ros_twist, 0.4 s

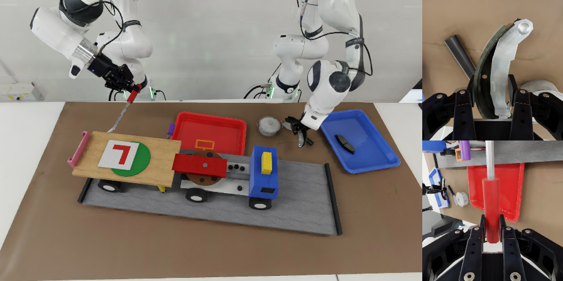R 348 -313 284, 11 70 -71, -14 -69 -70, 21. L 391 362 80, -19 0 -98, 19 -98 -4, 42. Camera 1029 -78 907, -58 5 -81, 4 100 3

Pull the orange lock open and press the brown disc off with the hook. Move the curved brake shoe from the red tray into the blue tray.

right_twist: {linear: {x: -0.004, y: 0.120, z: 0.011}, angular: {x: 0.31, y: 0.02, z: 0.12}}
right_gripper: {position: 0.000}
left_twist: {linear: {x: -0.004, y: 0.119, z: -0.005}, angular: {x: 0.00, y: -0.02, z: -0.02}}
left_gripper: {position: 0.002}
